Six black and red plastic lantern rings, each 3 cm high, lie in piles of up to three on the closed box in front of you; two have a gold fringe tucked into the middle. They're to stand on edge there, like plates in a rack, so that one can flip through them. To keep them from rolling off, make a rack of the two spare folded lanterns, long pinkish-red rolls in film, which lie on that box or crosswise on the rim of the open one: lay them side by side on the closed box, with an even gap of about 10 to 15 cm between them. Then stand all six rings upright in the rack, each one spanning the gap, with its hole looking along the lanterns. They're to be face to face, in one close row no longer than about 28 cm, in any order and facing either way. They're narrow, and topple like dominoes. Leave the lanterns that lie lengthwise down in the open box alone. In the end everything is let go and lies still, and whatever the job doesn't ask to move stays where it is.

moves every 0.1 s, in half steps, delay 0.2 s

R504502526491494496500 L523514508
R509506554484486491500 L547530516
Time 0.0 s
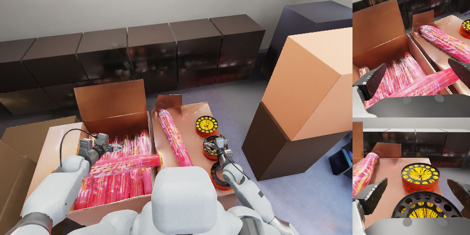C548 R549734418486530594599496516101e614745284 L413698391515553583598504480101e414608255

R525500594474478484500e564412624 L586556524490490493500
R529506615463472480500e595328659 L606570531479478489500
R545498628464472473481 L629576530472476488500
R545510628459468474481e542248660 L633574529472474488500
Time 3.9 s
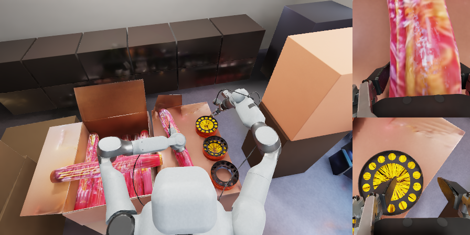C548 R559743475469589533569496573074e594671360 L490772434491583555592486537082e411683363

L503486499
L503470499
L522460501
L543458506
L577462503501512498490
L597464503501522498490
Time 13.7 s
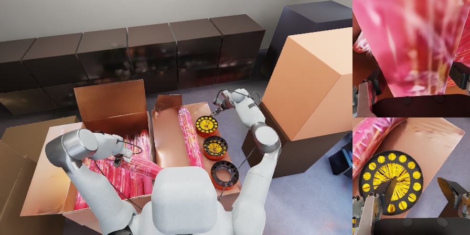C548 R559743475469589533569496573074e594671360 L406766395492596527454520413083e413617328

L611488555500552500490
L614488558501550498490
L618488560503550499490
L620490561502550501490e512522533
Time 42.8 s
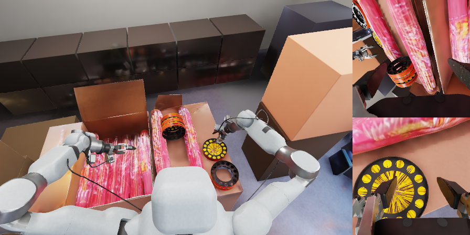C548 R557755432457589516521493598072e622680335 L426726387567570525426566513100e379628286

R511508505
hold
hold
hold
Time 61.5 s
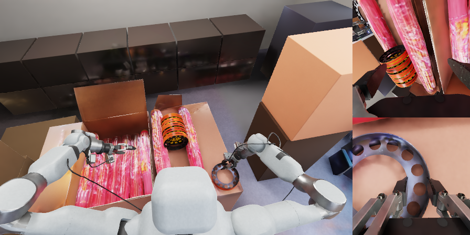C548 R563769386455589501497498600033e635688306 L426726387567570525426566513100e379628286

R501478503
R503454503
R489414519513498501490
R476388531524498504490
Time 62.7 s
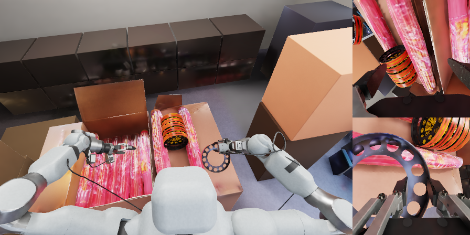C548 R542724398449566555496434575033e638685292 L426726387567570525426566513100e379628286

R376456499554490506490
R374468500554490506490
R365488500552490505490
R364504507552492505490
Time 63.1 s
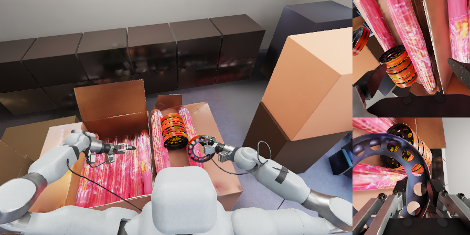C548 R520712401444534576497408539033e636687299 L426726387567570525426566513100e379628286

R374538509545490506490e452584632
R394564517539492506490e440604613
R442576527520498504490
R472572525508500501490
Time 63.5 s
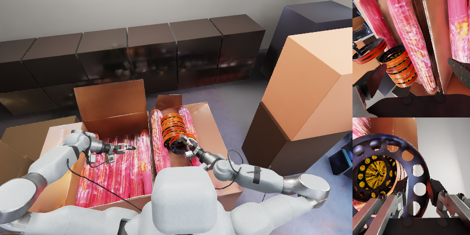C548 R496716403439501580500400502033e630697320 L426726387567570525426566513100e379628286

R497538518
R499518506
hold
hold
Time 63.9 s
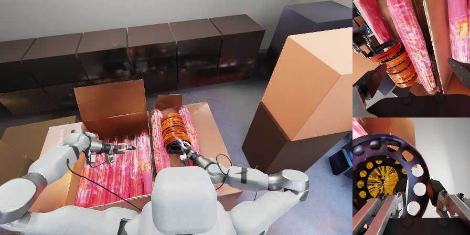C548 R493725406439498580501400498033e624706328 L426726387567570525426566513100e379628286

hold
R491512505
R483526510
R483534508
R492534508
R498520504498500499540
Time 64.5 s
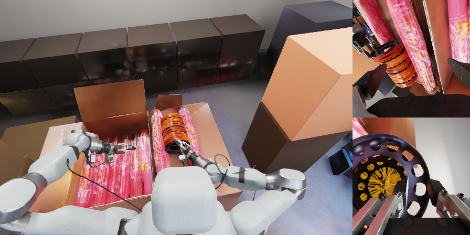C548 R490728407439498579501400498033e623707329 L426726387567570525426566513100e379628286

R497510501498500499540
R498502499500500500537e501514494
R498502499500500500519e501514492
R498504499498500499506
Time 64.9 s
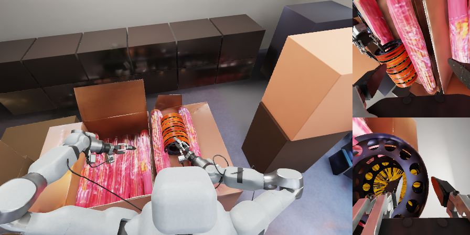C548 R490730408440498580500400498067e622709330 L426726387567570525426566513100e379628286

hold
hold
hold
hold
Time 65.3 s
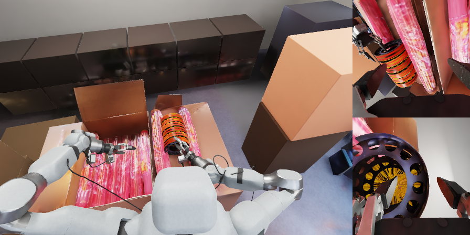C548 R490731408440499580500400498072e622710330 L426726387567570525426566513100e379628286

hold
hold
hold
R511498474
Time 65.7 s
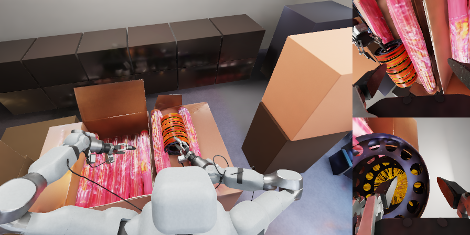C548 R490731408440499580500400499072e622710328 L426726387567570525426566513100e379628286

R521498452
R526502444
R524500445
R545482461
R563466475e545458417
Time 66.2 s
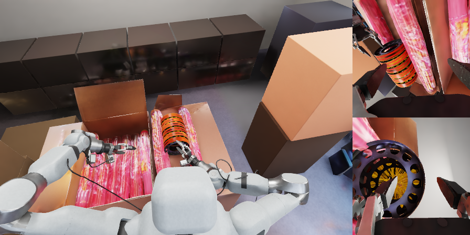C548 R494731398440499580500400498072e627706321 L426726387567570525426566513100e379628286

R587446496e548440399
R596438505
R584446508
R561456505
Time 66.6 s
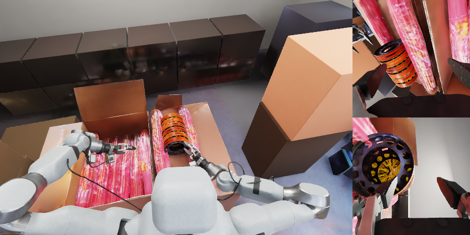C548 R510723396439500579500400500072e634698306 L426726387567570525426566513100e379628286

R528478501
R510490502
hold
hold
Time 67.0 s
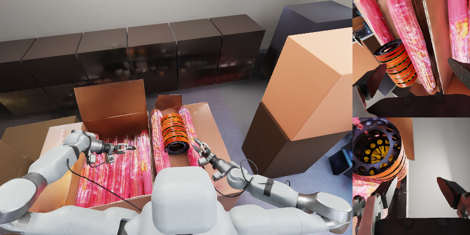C548 R517718396440499580500400499072e637690296 L426726387567570525426566513100e379628286

hold
hold
hold
hold
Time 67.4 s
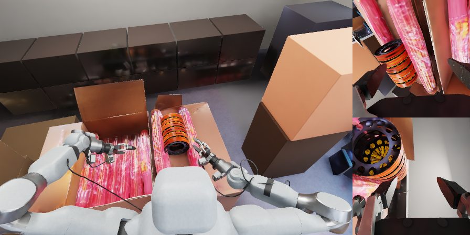C548 R517717396440499580500400498072e637690296 L426726387567570525426566513100e379628286

hold
hold
hold
hold
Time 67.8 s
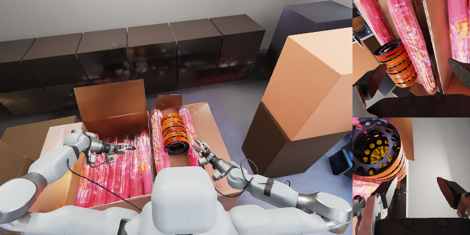C548 R517717396440499580500400498072e637690296 L426726387567570525426566513100e379628286

hold
hold
hold
hold
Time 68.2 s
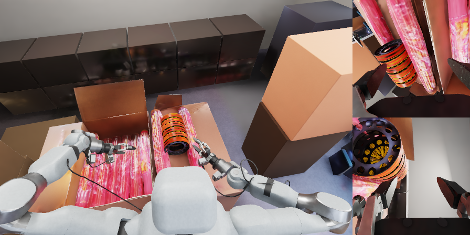C548 R517717396440499580500400499072e637690296 L426726387567570525426566513100e379628286

done
